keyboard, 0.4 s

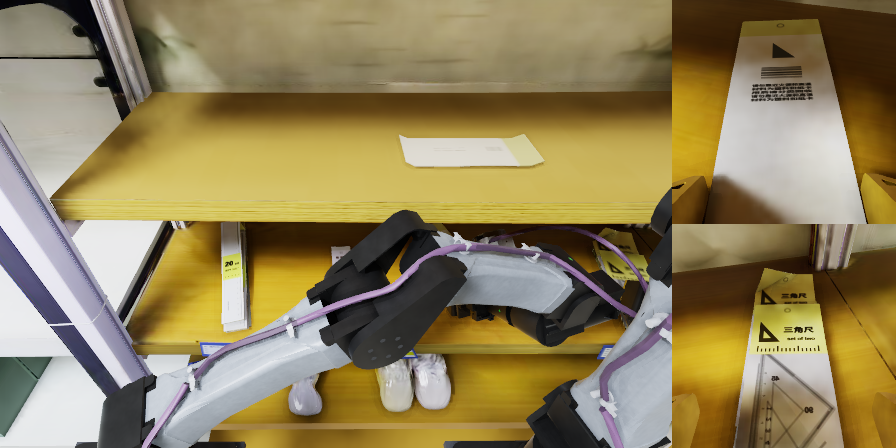R 480 453 367, 17 41 90, 98 2 -20, 85. L 224 514 449, -25 49 84, 96 1 29, 73. Camera 526, -1 65 76, 100 1 0

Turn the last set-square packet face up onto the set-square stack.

L> a2 r23 w1 i4 j2 x7
